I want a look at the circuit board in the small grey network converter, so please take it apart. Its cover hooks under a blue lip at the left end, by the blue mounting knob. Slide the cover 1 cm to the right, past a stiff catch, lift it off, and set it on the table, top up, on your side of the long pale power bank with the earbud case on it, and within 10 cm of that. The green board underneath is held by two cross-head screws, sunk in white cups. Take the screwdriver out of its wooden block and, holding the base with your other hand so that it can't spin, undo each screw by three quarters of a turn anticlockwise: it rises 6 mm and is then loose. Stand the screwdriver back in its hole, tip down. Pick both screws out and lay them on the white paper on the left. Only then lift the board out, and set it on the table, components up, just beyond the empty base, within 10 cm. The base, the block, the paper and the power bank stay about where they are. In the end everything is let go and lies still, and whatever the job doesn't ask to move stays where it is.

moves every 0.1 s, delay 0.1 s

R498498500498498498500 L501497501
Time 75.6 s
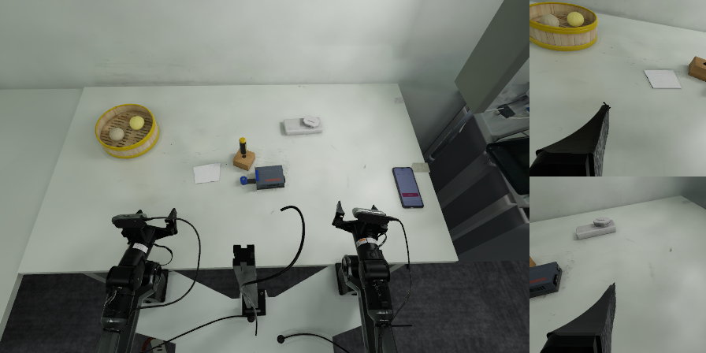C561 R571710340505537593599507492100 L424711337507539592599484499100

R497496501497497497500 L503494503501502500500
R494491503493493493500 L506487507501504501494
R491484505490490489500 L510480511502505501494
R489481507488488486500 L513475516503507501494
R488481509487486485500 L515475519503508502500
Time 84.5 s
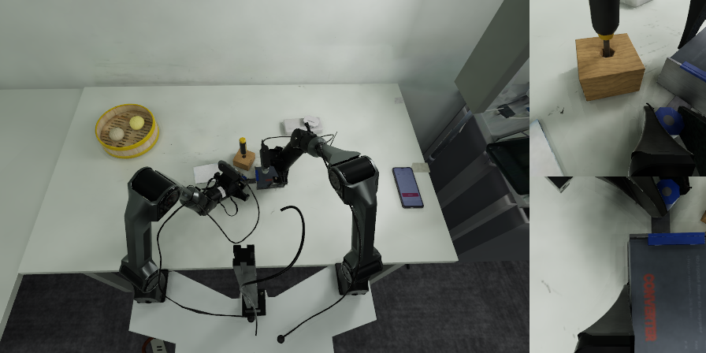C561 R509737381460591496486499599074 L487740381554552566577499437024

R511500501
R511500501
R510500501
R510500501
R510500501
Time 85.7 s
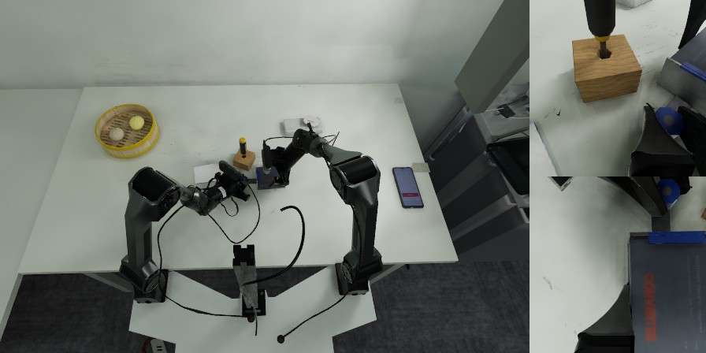C561 R510737381459591496486499599074 L487740381555551566577499436024

R504500502
hold
R494500499
R493500499
R493500499
R494500499
R495500499
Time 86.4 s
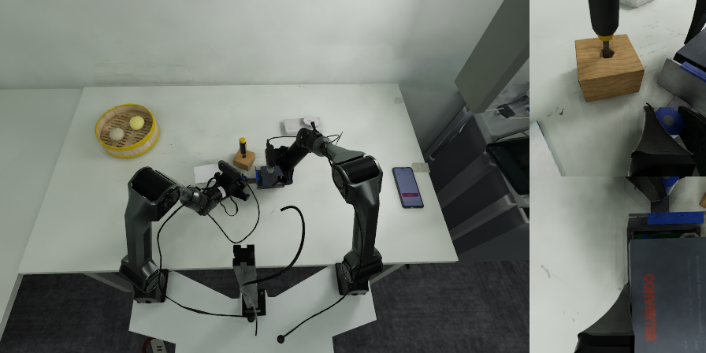C561 R513737382460592496487499599074 L487740381555551566577499437024

R496500499
R497500499
R498500500
hold
hold
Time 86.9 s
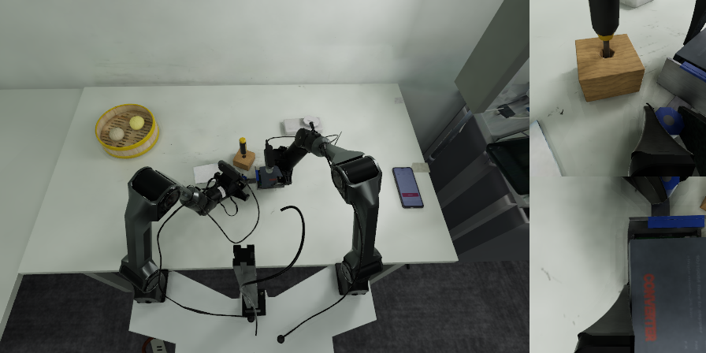C561 R513737381460592496486498599074 L487740381555551566577499437024

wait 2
R500496501
R500492500
R500482500
R500473500
R505468505500501500490
R510467510
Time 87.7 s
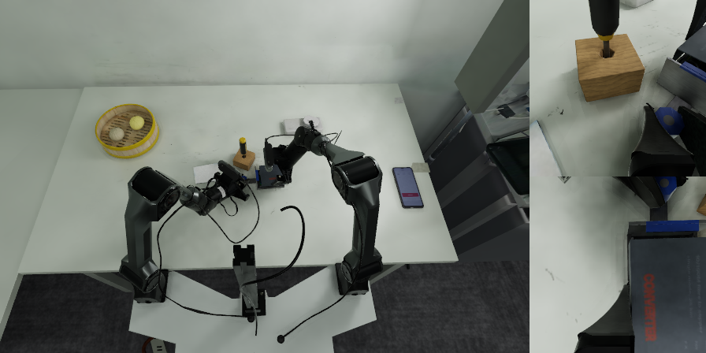C561 R512733382461592495486499599074 L487740381555551566577499437024

R519475519500503501490
R528482527500505501490
R530488528500505500490
R531494528500505500490
R531497528500504500490
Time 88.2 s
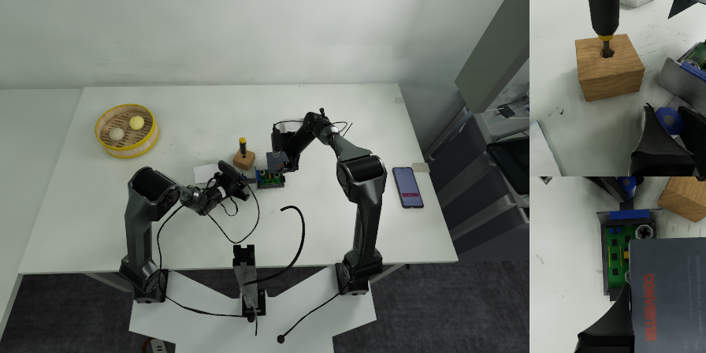C561 R520727392461592498491498600074 L487740381555551566577499437024

R530498528500504500490
R531502528500504500490
R531506529500504500490
R529508527500504501490
R528510526500504501490
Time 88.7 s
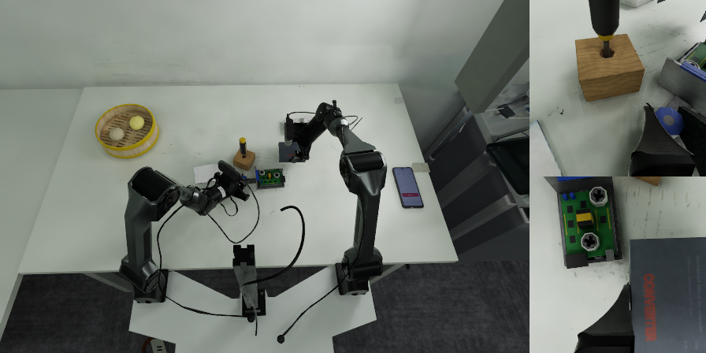C561 R531731405461592501498498600074 L487740381555551566577499437024

R526510523500503501490
R523508520500502500490
R518504515
R515503512500501500490
R512503509
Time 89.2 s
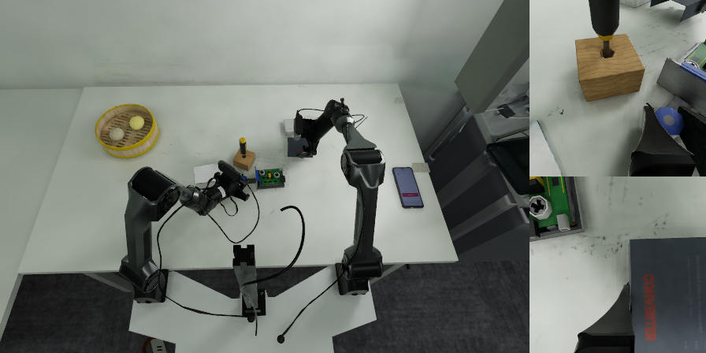C561 R539737413461592502502499600074 L487740381555551566577499437024

R511503507
R510502506
R509501505
R509500505
R508500504
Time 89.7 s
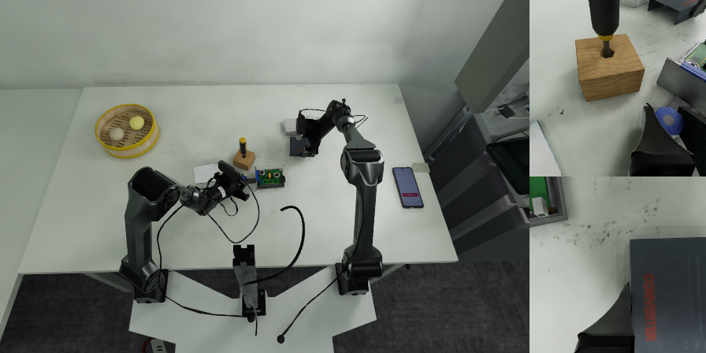C561 R541740415461592502502499600074 L487740381555551566577499437024

R508502503
R507502501
R506502500
R506501500
R506501500
R506501500
R506502500
R505501500
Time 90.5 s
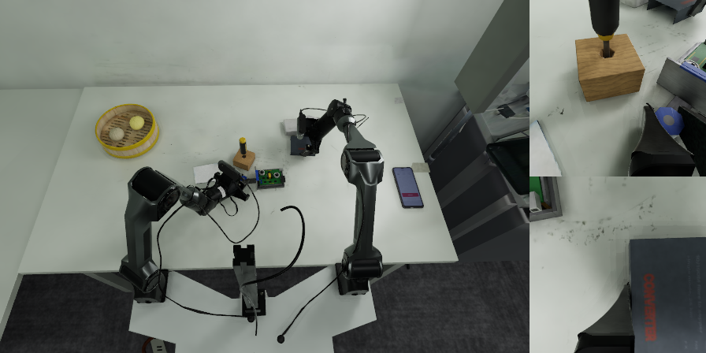C561 R542740416461592502502498600074 L487740381555551566577499437024

R503501500
R502501499
hold
hold
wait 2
R500501499500500500515
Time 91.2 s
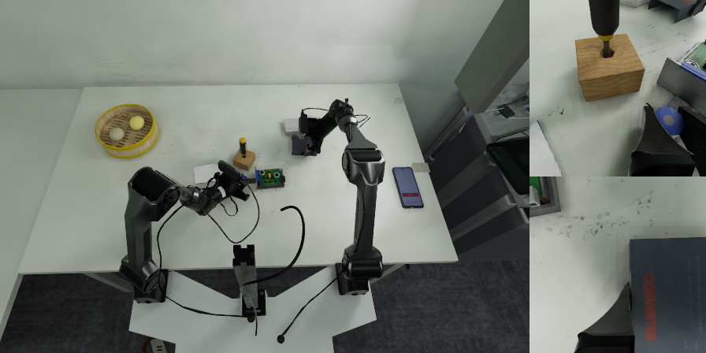C561 R543740417460592502502498600074 L487740381555551566577499437024

R500501499500500500515
R500501499500500500512
hold
R498497501
R498497502
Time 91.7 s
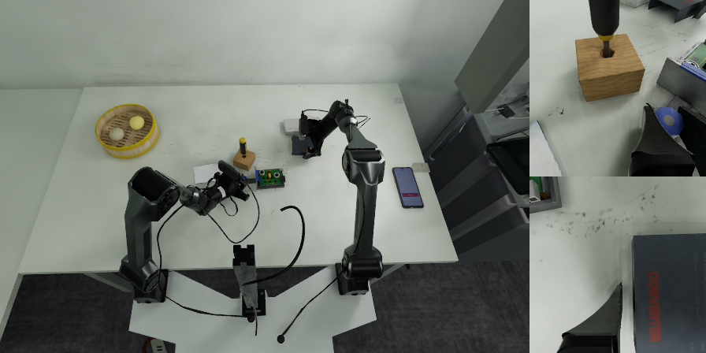C561 R543741416461592501502499600087 L487740381555551566577499437024

R499497501
R499492501
R500487501
R501475501502501501500
R501463500503500501500
R497457498503504501500
R493457497501508501500
R483464494498515500500
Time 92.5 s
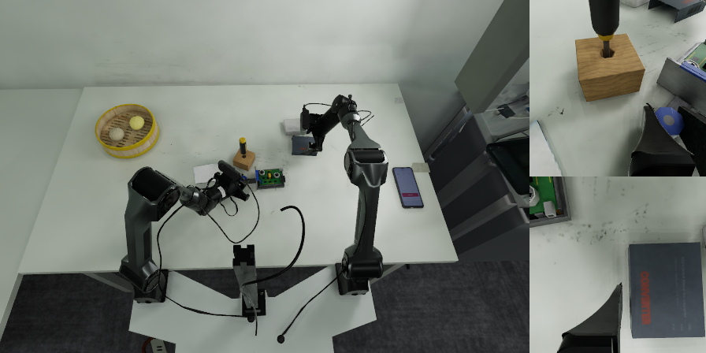C561 R543729417460591507506495600087 L487740381555551566577499437024

R475471489495520499500
R468476487495523499500
R467477489497524500500
R468476492499525500500
R469476492499526500500
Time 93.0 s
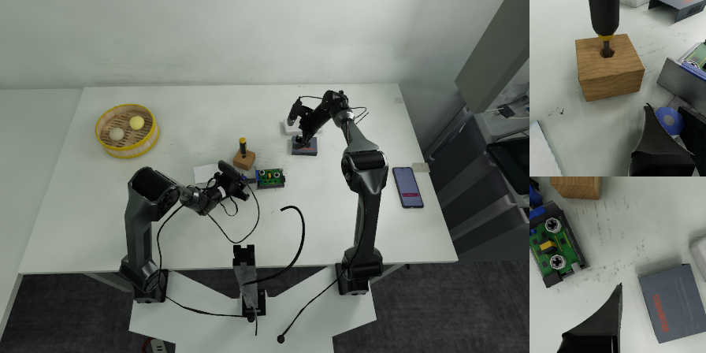C561 R531719411465593513535501594087 L487740381555551566577499437024

R469475492500526500500
R469476492500526500500
R469476492500526500500
R470475492499527500500
R470475492499527500500
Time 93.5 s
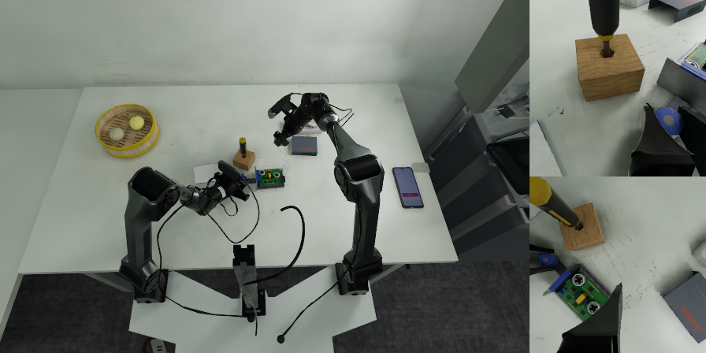C561 R518711406473594522565501576087 L487740381555551566577499437024

R470473493500526500500
R470474491500525501500
R470477490499525503500
R469484490497525505500
R468491490495524508500
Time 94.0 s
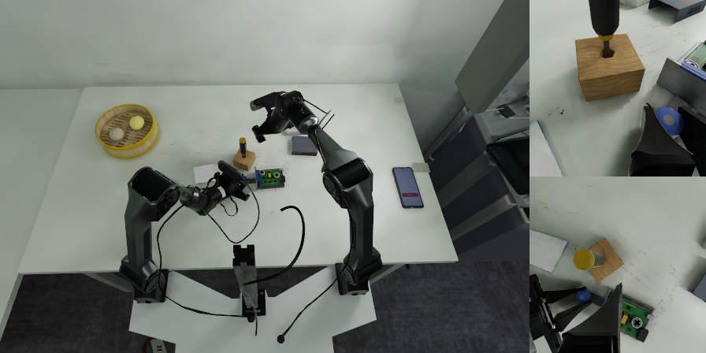C561 R504702402481594529587503549087 L487740381555551566577499437024

R468498490494523509500
R471501491494520508500
R478500494496516506500
R482499495497513505500
R485499496498511505500
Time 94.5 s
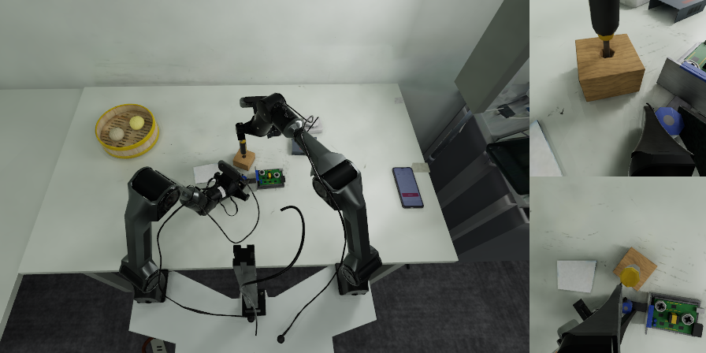C561 R493702398479594527596515523087 L487740381555551566577499437024

R486499497498510504500
R487499498499508503500
R488498498499507503500
R492498499499505502500
R493498499499505502500
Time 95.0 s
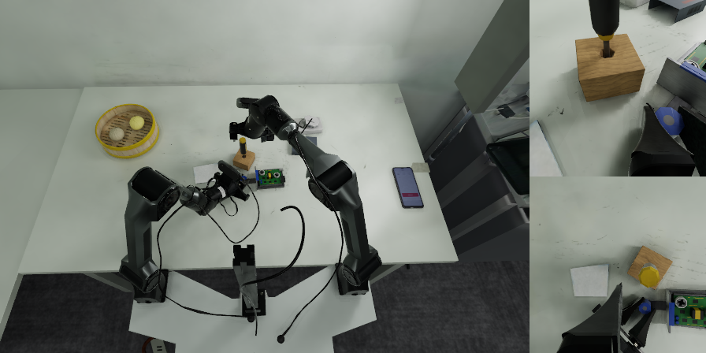C561 R488702396478594527597520512087 L487740381555551566577499437024

R492499499499505502500
R491499498499505502500
R493499498494525508500
R496498499489545515500
R498498500485560520500
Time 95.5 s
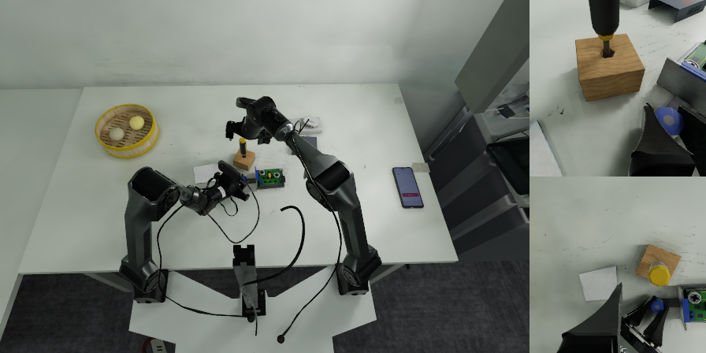C561 R486703396477594527595527487087 L487740381555551566577499437024

R499498501483564521500
R499498501483565521500
R500498501483566521500
R500499501489545514500
R500499501494523507500
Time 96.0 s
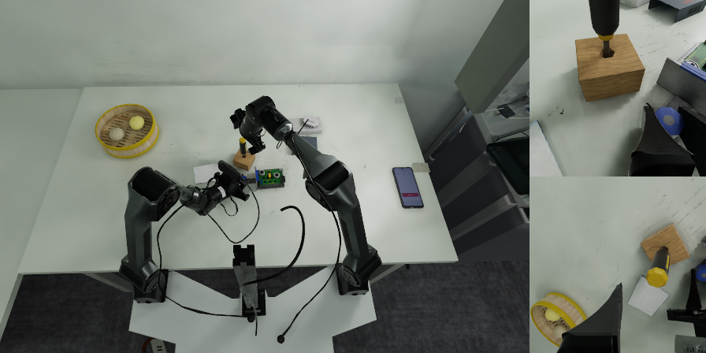C561 R485702397476593527539535415087 L487740381555551566577499437024

R500499501499507502500
hold
hold
hold
R499506501499500498500
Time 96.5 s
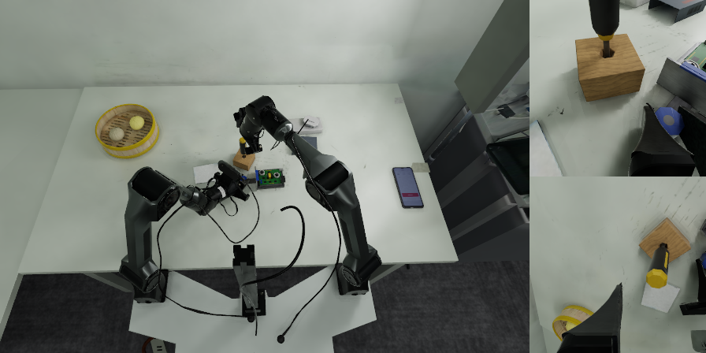C561 R485702397476593527533534412087 L487740381555551566577499437024

R499513501498500497500
R499526501496500495500
R500532500495500494500
R500526499496500495500
R500522499496500495505
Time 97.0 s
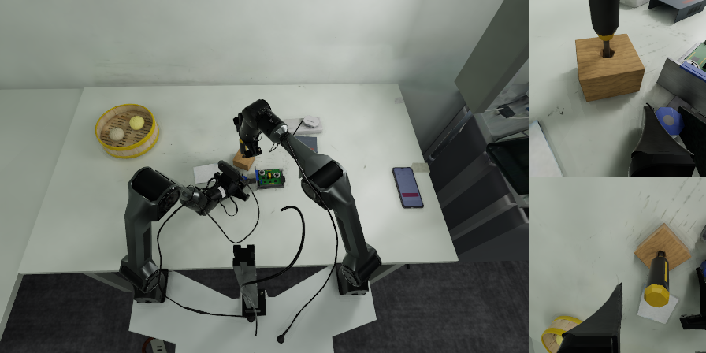C561 R485711397481595523535528411087 L487740381555551566577499437024

R500519499497500495505
R500518499497500496500
R500516499497500496500
R500513499497500497500
R500510499498500497500
